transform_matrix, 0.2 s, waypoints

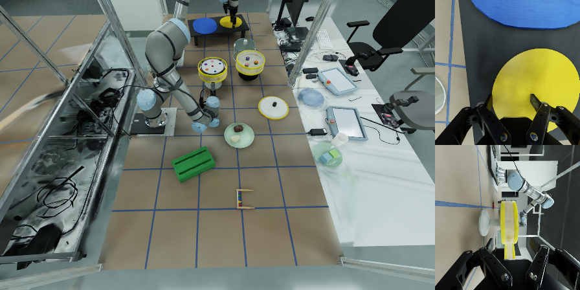R 399 -168 132, 0 100 0, 0 0 100, 88. L 584 700 113, -1 8 -100, -18 98 8, 88. Camera 424 -1125 998, 0 49 -87, 100 -1 -1
right matrix: -1.000 -0.003 -0.002 0.399 -0.002 -0.005 1.000 -0.168 -0.003 1.000 0.005 0.132; gripper: 0.088
left matrix: -0.984 -0.178 -0.012 0.584 -0.179 0.981 0.079 0.700 -0.003 0.079 -0.997 0.113; gripper: 0.088

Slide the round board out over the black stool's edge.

left matrix: -0.984 -0.178 -0.014 0.584 -0.179 0.981 0.079 0.706 -0.001 0.080 -0.997 0.113
